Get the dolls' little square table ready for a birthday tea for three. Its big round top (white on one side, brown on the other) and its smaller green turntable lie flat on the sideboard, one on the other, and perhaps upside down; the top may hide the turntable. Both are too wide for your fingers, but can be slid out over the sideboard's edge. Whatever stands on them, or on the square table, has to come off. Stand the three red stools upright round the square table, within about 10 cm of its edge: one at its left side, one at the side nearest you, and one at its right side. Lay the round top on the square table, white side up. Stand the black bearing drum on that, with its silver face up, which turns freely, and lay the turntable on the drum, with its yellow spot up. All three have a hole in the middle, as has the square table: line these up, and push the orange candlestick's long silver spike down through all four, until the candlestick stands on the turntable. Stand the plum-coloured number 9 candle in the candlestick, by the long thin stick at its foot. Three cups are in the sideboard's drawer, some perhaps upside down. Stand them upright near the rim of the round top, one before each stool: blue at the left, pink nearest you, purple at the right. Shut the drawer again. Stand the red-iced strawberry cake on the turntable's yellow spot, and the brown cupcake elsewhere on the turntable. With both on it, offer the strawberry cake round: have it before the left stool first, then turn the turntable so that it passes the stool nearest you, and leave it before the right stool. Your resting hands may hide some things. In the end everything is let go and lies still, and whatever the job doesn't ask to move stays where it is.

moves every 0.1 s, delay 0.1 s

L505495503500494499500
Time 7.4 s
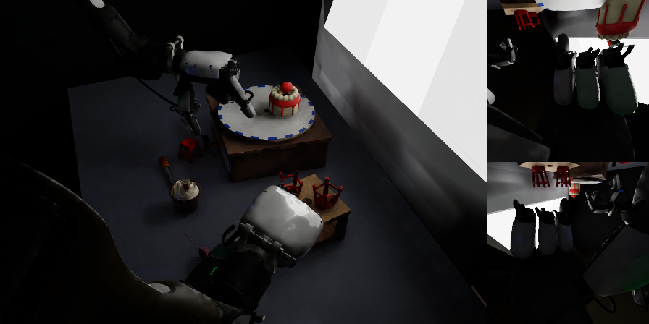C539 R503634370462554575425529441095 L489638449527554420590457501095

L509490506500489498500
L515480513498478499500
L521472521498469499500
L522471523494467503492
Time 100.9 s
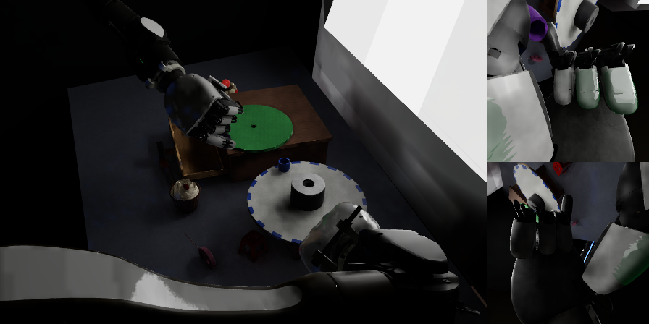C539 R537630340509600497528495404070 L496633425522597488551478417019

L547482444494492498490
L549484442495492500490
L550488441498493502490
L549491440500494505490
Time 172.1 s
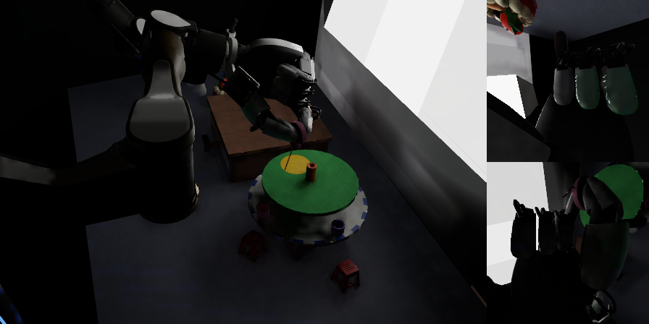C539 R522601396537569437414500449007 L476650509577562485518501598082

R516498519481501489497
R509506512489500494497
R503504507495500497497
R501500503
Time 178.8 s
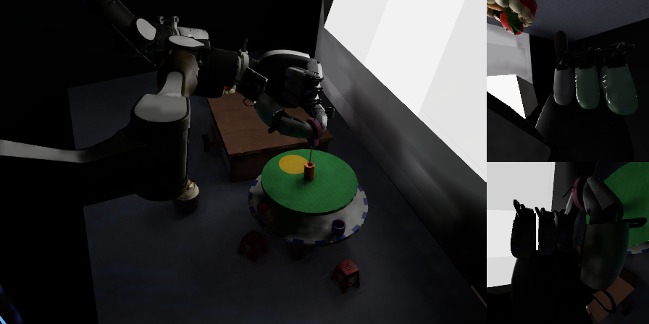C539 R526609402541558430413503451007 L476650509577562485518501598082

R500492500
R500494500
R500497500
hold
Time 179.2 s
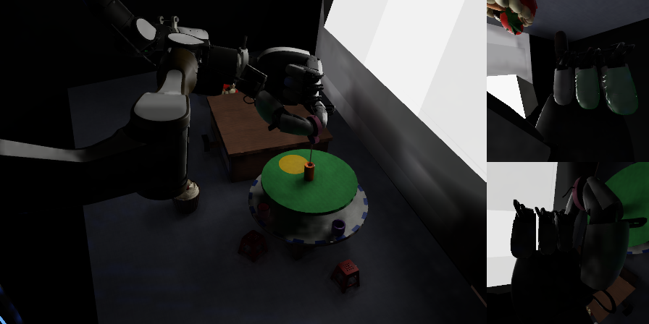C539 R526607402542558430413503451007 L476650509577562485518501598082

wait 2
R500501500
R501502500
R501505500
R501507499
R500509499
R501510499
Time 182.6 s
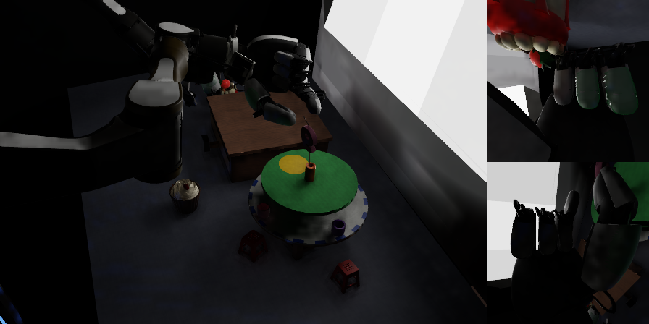C539 R522606408542558430413504451028 L488659508577562486518500598057

L500500500500500500482
L500500500500500500494
L500500500500500500494
L500500500500500500494
L500500500500500500504
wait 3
R501493496500501501500 L500495500
R502487493500502501500 L499490499
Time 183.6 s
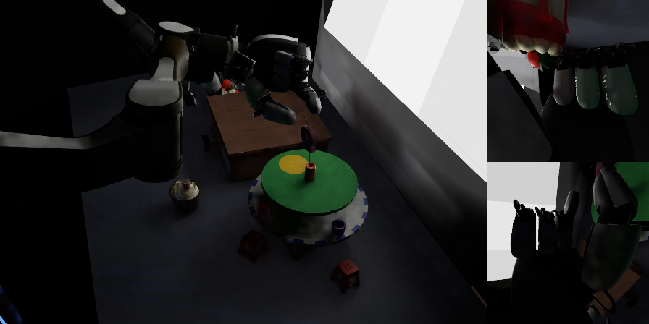C539 R522605408541558430413503451028 L488659507577562485519500598048

R507478480503507503500 L498474494500502499500
R511473468505511504500 L496460492500505499500
R517477451506517506500 L492444486500508498500
R520485440507520508500 L489435482500510498500
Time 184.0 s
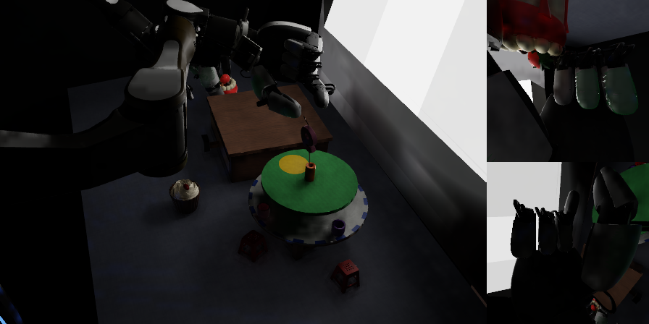C539 R525596399529564429407500462028 L486648501574564479527501596048

R522498433508523510500 L488433477500512497500
R522508430508524510500 L489435474499512496500
R521517431508523510500 L491441472498511495500
R521523432508523510500 L495447471497510494500
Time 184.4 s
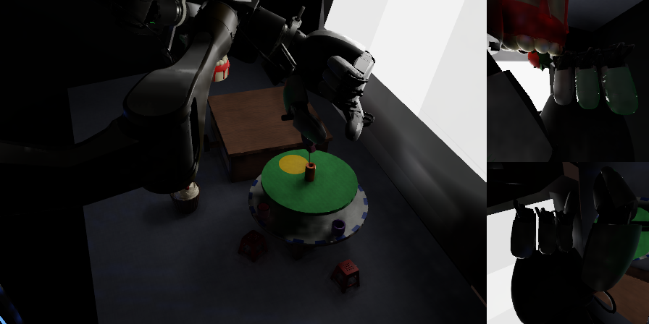C539 R532598375500573432401490489028 L482626490568566466545500589048

R520529435507522509500 L501454464497512495500
R519533437506521509500 L507457456496514496500
R517540442506519509500 L516463446496516496500
R516544446506518508500 L523467440497518495500
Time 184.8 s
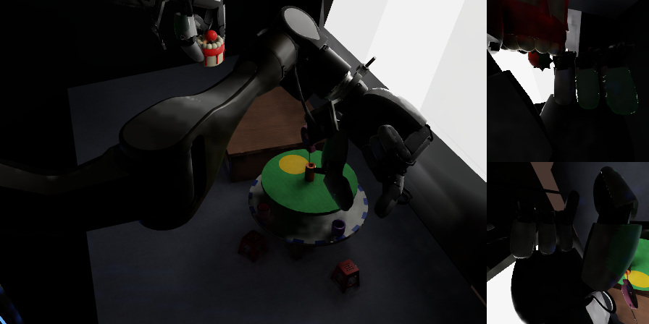C539 R539613351470578445405475517028 L483610473560564451563501578048

R512545456504515506500 L530480434499520497500
R509544464503512504500 L534489432499519498500
R506533478502507502500 L537501431499519499500
R504524488501503501500 L540509432500518500500
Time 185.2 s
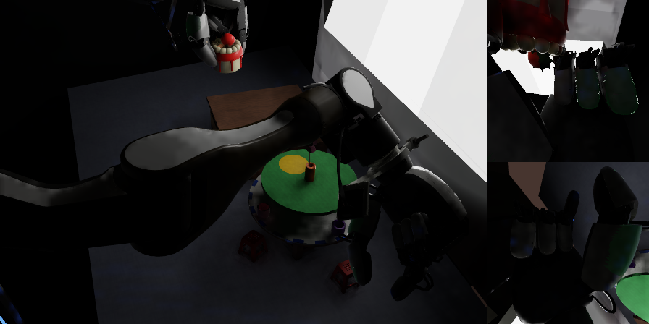C539 R542627339459578453409469529028 L494606452550561438578500563048

R502512495 L540518434501517501500
R500504499 L541522434501517500500
R500501501 L540525434501516501500
L540527435501515501500
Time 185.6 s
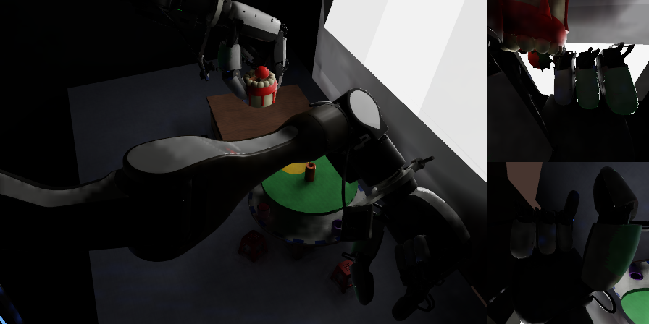C539 R543629338458578453410469529028 L509613430537561430588500547048

L534529443501513501500
L526530450501511501500
L515528468500507501500
L507525482500504500500
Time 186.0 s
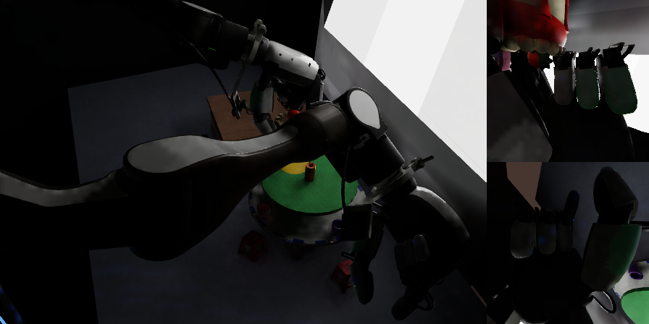C539 R543629338458578453409469529028 L520623412527561425594500534048

L502518493
L500512499
L500506501
L500503500
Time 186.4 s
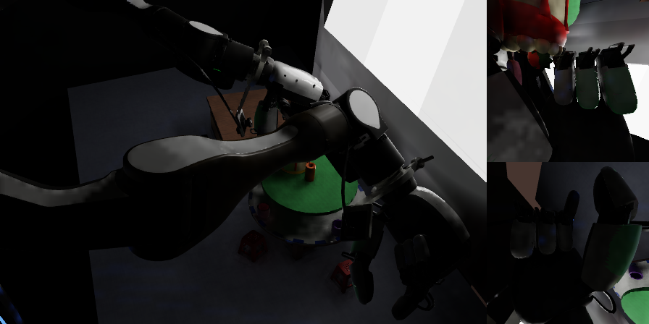C539 R543629338458578453409469529028 L520627412527561426594500534048

L500501500501501500532
L500500500500501500532
L500501500500500500521
L500501500500500500513
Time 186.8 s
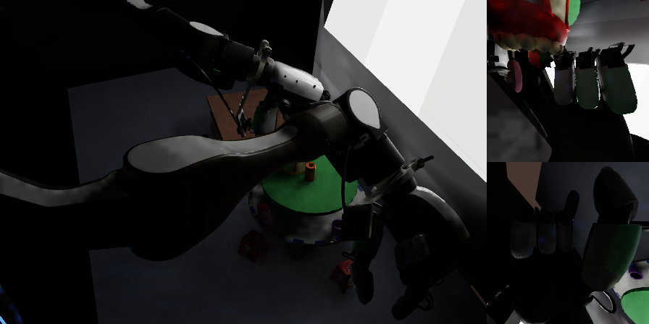C539 R543629338458578453409469529028 L520627412527561426594500533066

L500501500500500500508
L500501500500500501506
L500501501500500501505
L500500500500500500505
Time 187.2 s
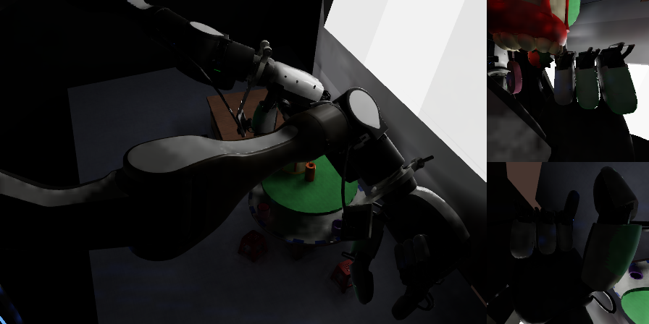C539 R543629338458578453409469529028 L520627412526562426594500534068

hold
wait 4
R500500501501498499500 L499495503
R500499502501496499500 L498490505
R498498504503490498500 L496481511
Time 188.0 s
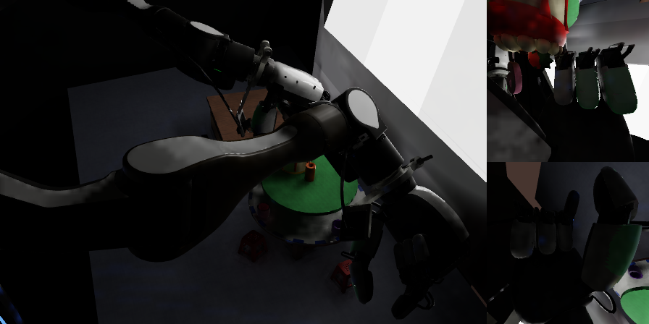C539 R542629339461579453408470525028 L519626412525562426595501532069

R496497505506485496500 L495475518
R491495508509482494500 L493476529500495501500
R487493509510480493500 L490480537500491503500
R483492512513479491500 L484493547501486508500
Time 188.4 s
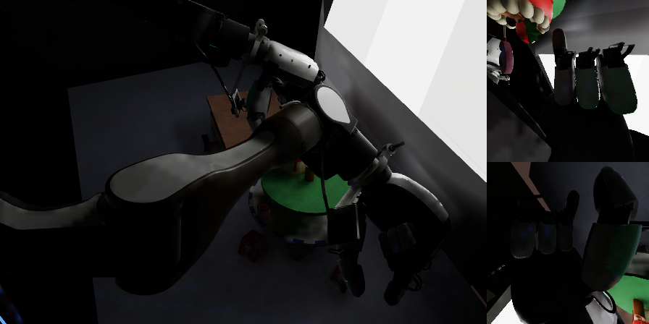C539 R540629344477586454403475502028 L517619420526563427593503536069

R479492516516479490500 L479504555501482511500
R473490523520477490513 L476514562501479514500
R468490529524476490513 L474520567502477515500
R461490536526475492520 L475518561502478514500
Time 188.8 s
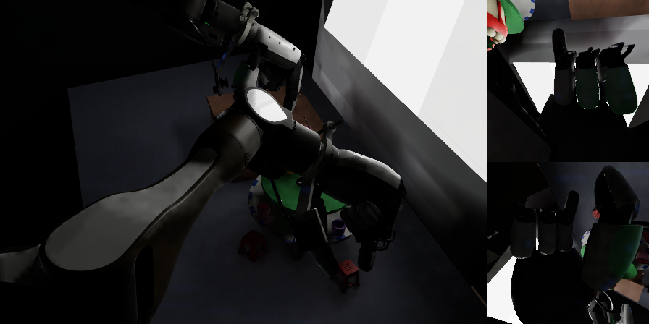C539 R529625358503599484407497464035 L507624443532571437577519561069

R456490540526474494517 L477516556503481513500
R452495544524473499522 L483512539502486509500
R451500545522473503518 L488508527501490506500
R452506546518474508523 L494504513500495503500
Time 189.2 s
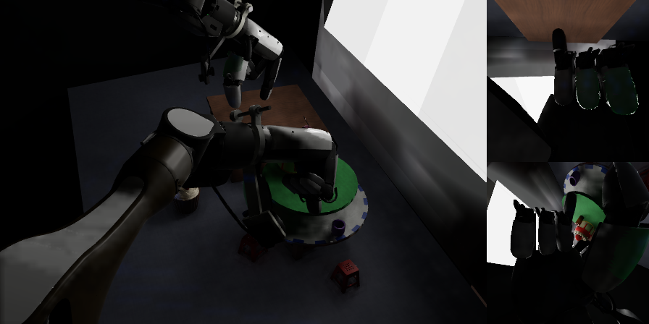C539 R511624377501598521424515436053 L501628457534576445563525573069

R454511546514472510519 L498502505
R455517548511472514522
R455522547507472515518
R456526549504473518515
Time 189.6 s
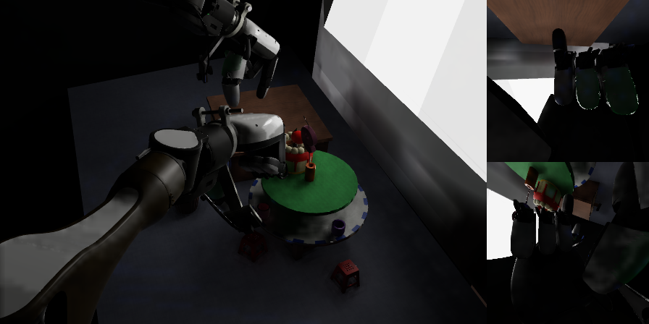C539 R496629394475591533444514418069 L501628457534576445563525574069

R456529550502472518510
R457528548499475519507
R460528543497476517506
R474523531496481507505
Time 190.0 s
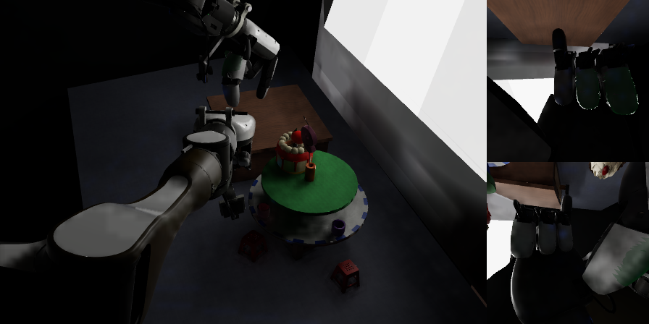C539 R480641412443580518474503403075 L501628457534576445562526574069

R479515523497489507500
R489507512499494502500
R495502505
hold
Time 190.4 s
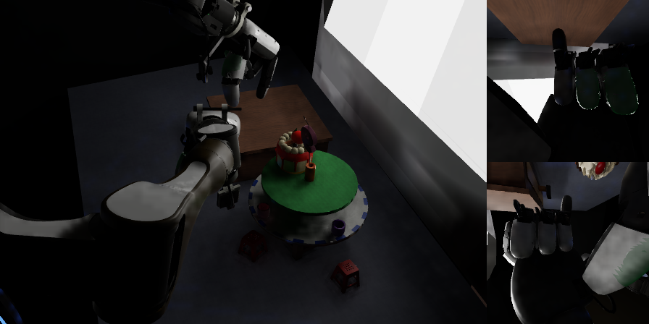C539 R475643416438578512481501402076 L501628457534576445562526574069

hold
hold
R499504500
R498509500
R496516500
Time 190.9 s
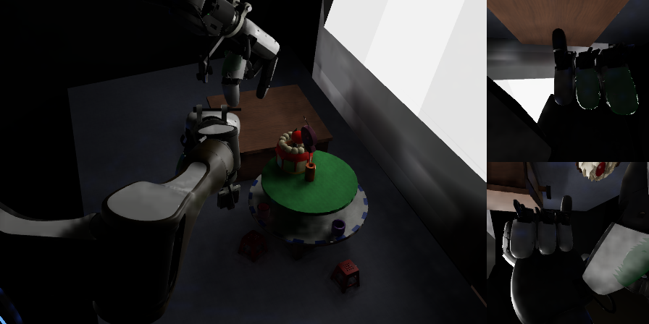C539 R476645416439578512482501402076 L501628457534576445562526574069

R494519501
R493518502
R494515501
R495512501
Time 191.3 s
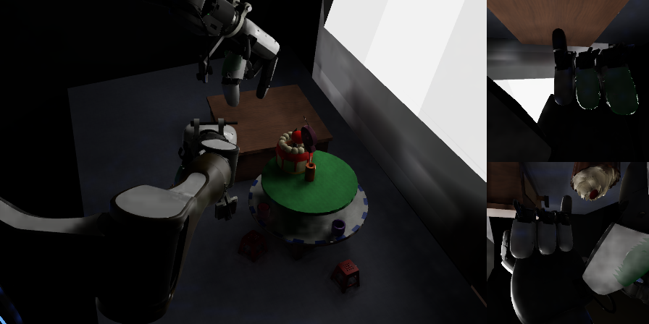C539 R474652416439578512482501402076 L501628457534576445562526574069

R496509501
R497508501
R497507501
R498506500
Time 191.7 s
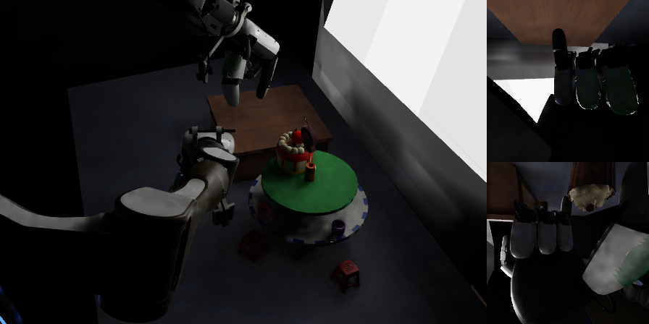C539 R473655416439578512482501402076 L501628457534576445562526574069

R498506500
R498506501
R498504501
R499502500
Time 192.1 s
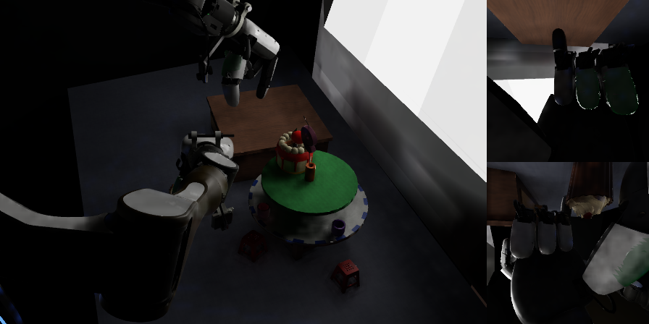C539 R472657417438578512482500402076 L501628457534576445562526574069

R500500500500500500460
R500500500500500500460
R500500500500500500469
R500500500500500500484
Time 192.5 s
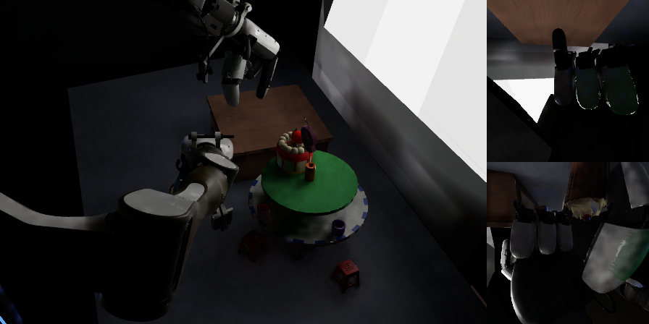C539 R472657417438578512482500402054 L501628457534576445562526574069

R500500500500500500485
R500500500500500500486
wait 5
R500495500
R500490499
R505480492499501498490
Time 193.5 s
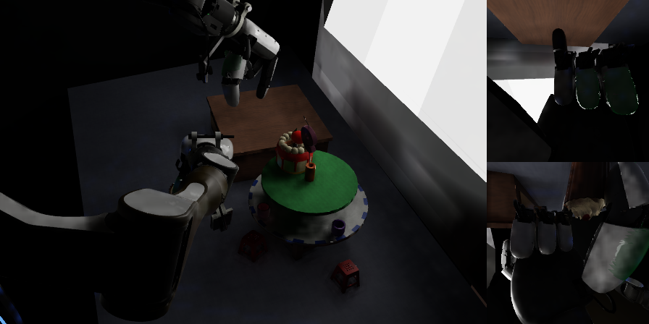C539 R472656416438577511482499402053 L501628457534576445562526574069

R511469486499502497490
R522459474500504493490
R530454464500506491490
R534452456498507491490
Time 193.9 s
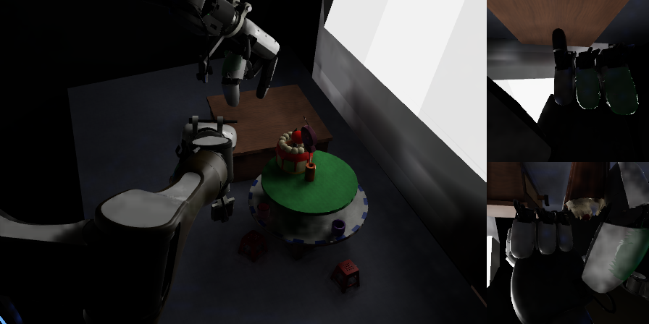C539 R478640406440579513475498403053 L501628457534576445562526574069

R537452453497507492490
R543456453495509494490
R546459453494512498490
R554468456495515500490
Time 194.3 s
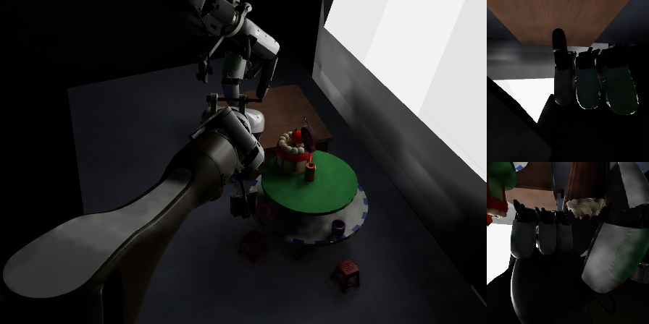C539 R492623390444582515463492407053 L501628457534576445562526574069

R559474460496518502490
R563487472499519504490
R564496483502519505490
R561501503505516503490
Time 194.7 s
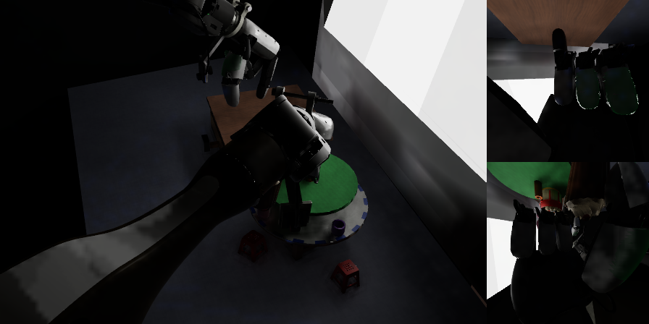C539 R513619380445579527444488418053 L501628457534576445562526574069

R558503519508512499490
R542505531508506497490
R528506534507502497490
R513510525505500499490
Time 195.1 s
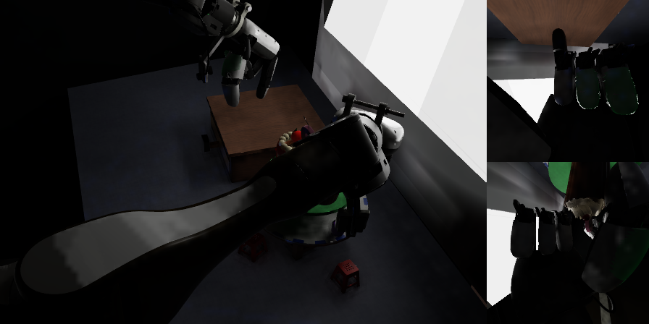C539 R532620387453579540435499424052 L501628457534576445562526574069

R503513516
R500512507
R501508502
R500503501
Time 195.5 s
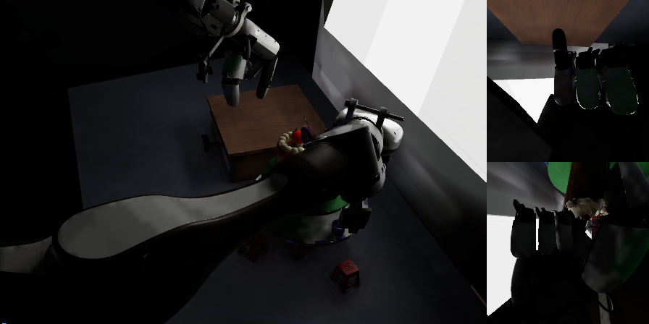C539 R532625391451577540436499424052 L501628457534576445562526574069

hold
R500499501500500499522
R500499501500500499522
R500499501500500500513
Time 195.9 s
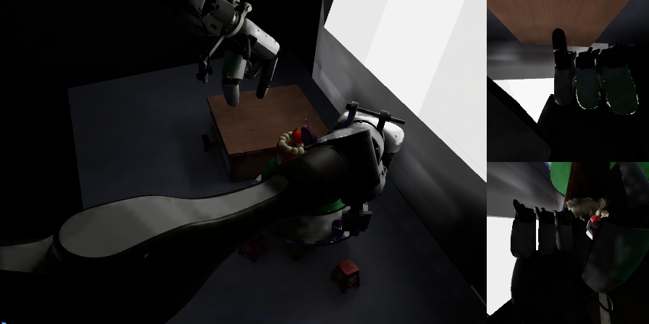C539 R533625391452578541435500424059 L501628457534576445562526574070

R499499501500499500509
R500500500500500500507
R500500500500500500506
R500500500500500500505
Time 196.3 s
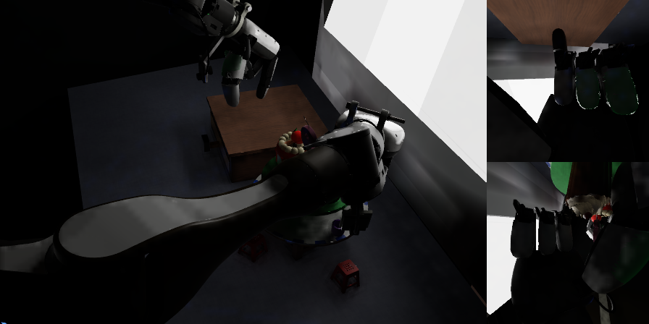C539 R533625391452578541435500424063 L501628457534576445562526574070

R500500500500500500505
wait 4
R501495498 L504500495500504496500
R503491497 L509501490500508492500
R507481492 L518502482499517484500
R510475487 L525502475498523479500
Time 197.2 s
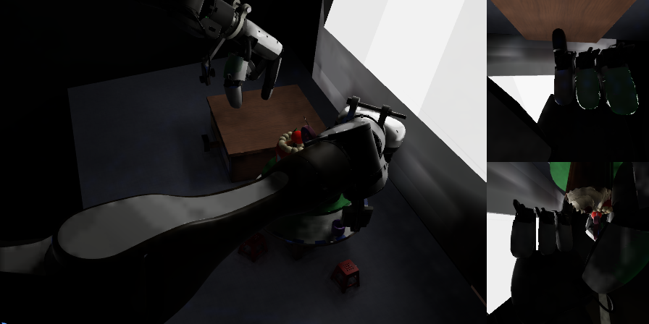C539 R533622391451577540436499423064 L506628454537571440573518566070

R511478471499502502500 L527504469496530479500
R509486457497503505500 L527506465495534481500
R505498440496505508500 L527508465494534486500
R502506430495506510500 L525510465495534491500
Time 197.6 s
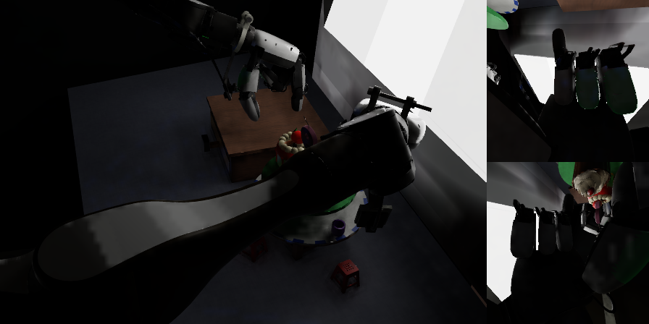C539 R535615378447575540434494425064 L517628442525557422596498529070

R500510424495507512500 L526508465495530496500
R499512422495507512500 L526506465495528499500
R498511428495506511500 L521508471501524501500
R498509433495506510500 L520504471498518503500
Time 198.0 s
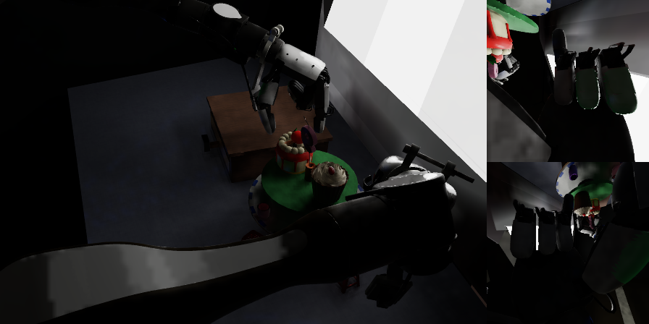C539 R534620347438568539431476431064 L525631431494551414600497491070

R499506452497505507500 L514502477499512503500
R499504468498503505500 L510501481500507502500
R499502485499501503500 L505500488500504501500
R499500495 L503499493
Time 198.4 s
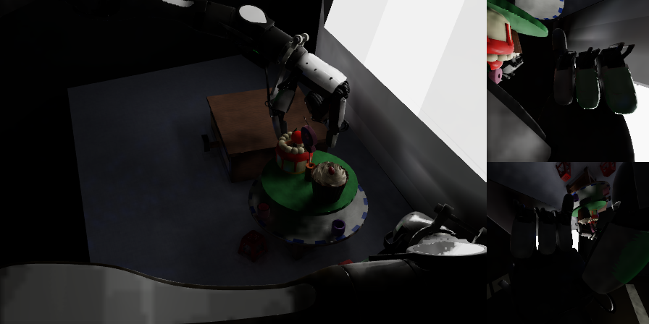C539 R534621336436566539430471435064 L528632427485550415599500483070

L502499496
L501498497
L501498497
L501499497
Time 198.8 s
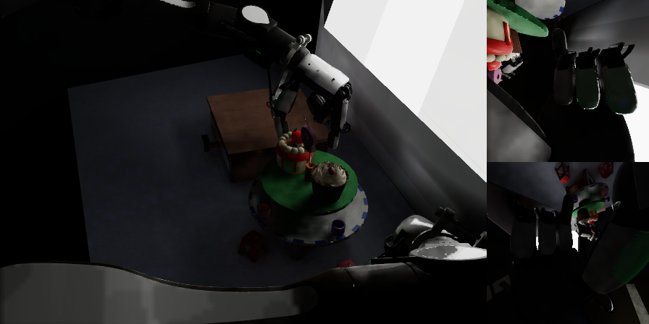C539 R534621336435565539431470434064 L529632426485550415598500483070

hold
hold
hold
hold
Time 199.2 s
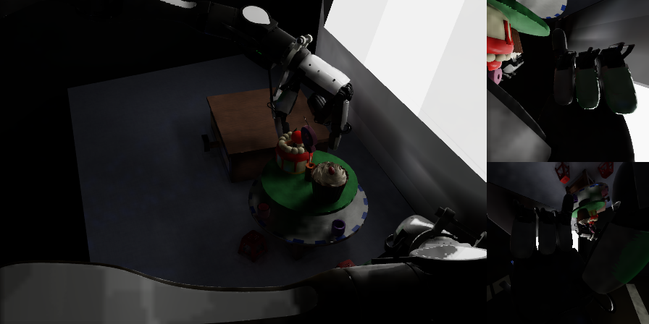C539 R534621336435565539431470434064 L529632426485550415598500482070

hold
L499502500
L497504499
L496505497
L495506495
L493506497
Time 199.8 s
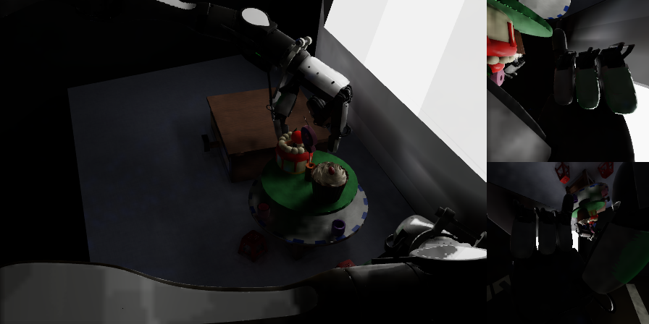C539 R534621336435565539431470434064 L528633423484550415598499482070

L491506498
L486505500
L482505502
L476504503
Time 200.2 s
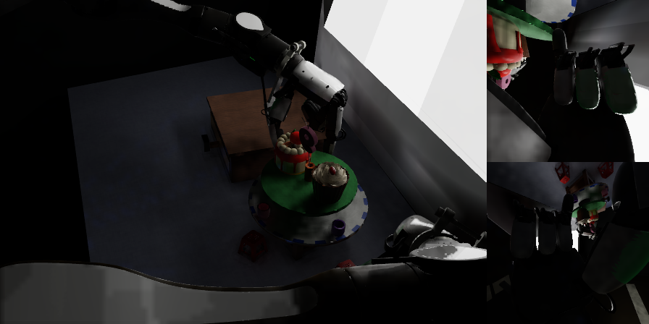C539 R534621336435565539431470434064 L525634423486551415599498483070

L473503504500501501500
L468502503500505501500
L466502501500507501500
L467501497502512499500
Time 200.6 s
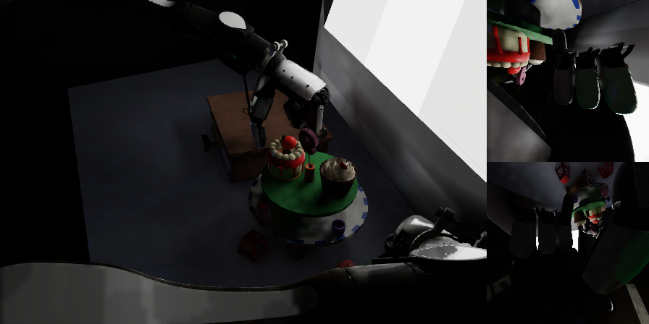C539 R534621336435565539431470434064 L514634426482553417597498478070

L469499493504517497500
L474499491507522494500
L479500491509526491500
L485499490512528488500
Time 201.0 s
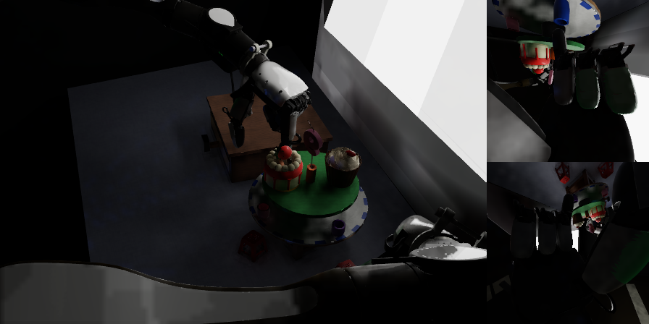C539 R534621336435565539431470434064 L505635425467564430588494453070

L490499490515530486500
L494498488517529484500
L496497486517529482500
L498496481515525483500
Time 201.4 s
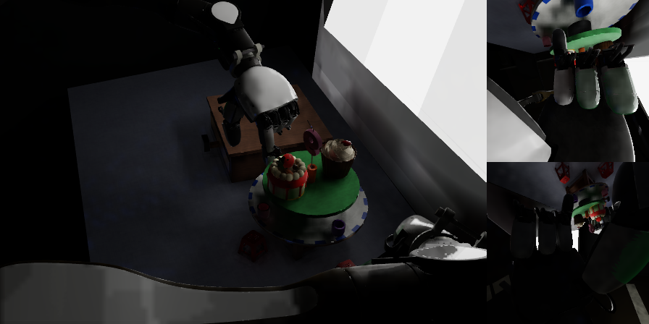C539 R534621336435565539431470434064 L503636423463586465560493421070

L498495477513522486500
L499495473510516488500
L500495470508510490500
L501496467506503493500
